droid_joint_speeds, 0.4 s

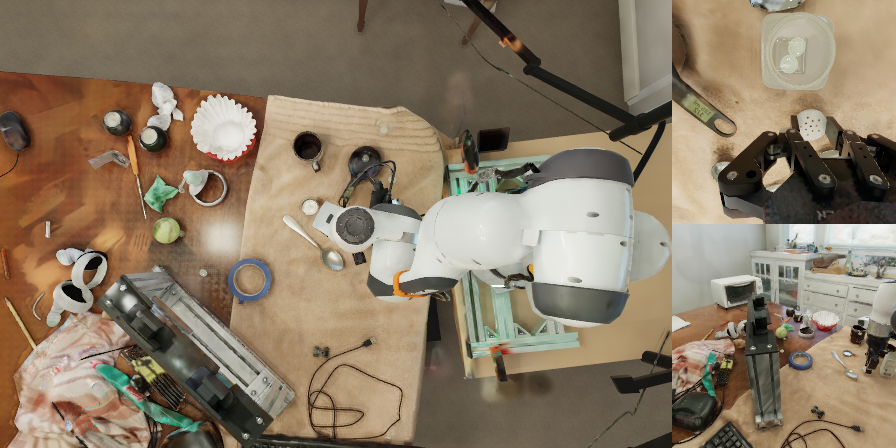R joints -2 4 -10 -161 2 163 -24, 361 -74 30, -2 1 -100, -19 98 1, 38. Camera 401 -13 1252, 0 -8 -100, -100 9 -1

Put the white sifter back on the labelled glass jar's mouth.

[-0.18, -0.78, 0.04, -0.07, -0.18, -0.71, 0.00, 1.00]
